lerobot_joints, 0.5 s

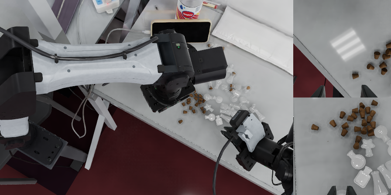R joints 11 84 35 -17 -45 -58, 251 -140 62, 15 75 -64, 98 -19 0, 9. L joints -49 112 92 -69 1 -106, 242 28 97, -1 -3 -100, 84 -55 1, 30. Camera 58 -22 795, 23 13 -96, 49 -87 0
{"right_j1.pos": 11.0, "right_j2.pos": 84.3, "right_j3.pos": 35.1, "right_j4.pos": -16.6, "right_j5.pos": -44.8, "right_j6.pos": -57.6, "right_grip.pos": 9, "left_j1.pos": -48.8, "left_j2.pos": 111.9, "left_j3.pos": 91.8, "left_j4.pos": -69.2, "left_j5.pos": 1.3, "left_j6.pos": -105.6, "left_grip.pos": 30}

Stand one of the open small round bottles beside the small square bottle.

{"right_j1.pos": 10.1, "right_j2.pos": 87.6, "right_j3.pos": 31.2, "right_j4.pos": -11.3, "right_j5.pos": -47.5, "right_j6.pos": -59.9, "right_grip.pos": 5, "left_j1.pos": -45.1, "left_j2.pos": 123.5, "left_j3.pos": 102.7, "left_j4.pos": -69.0, "left_j5.pos": 4.3, "left_j6.pos": -105.0, "left_grip.pos": 31}
